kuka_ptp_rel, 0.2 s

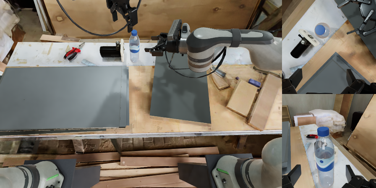R joints 134 -77 -106 -125 6 190 -91, 620 -56 169, 39 86 -34, 91 -41 0, 88. L joints -3 27 -38 -82 18 103 4, 575 64 310, 1 1 -100, -72 -69 -1, 88. Camera 69 13 702, 43 -4 -90, -3 -100 3

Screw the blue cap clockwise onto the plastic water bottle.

R: PTP_REL {A1 -1.78, A2 1.46, A3 0.85, A4 -1.65, A5 0.16, A6 -0.31, A7 0.83}
R: GRIP(87.8)
L: PTP_REL {A1 -0.01, A2 -0.01, A3 0.03, A4 -0.04, A5 0.01, A6 0.07, A7 0.00}
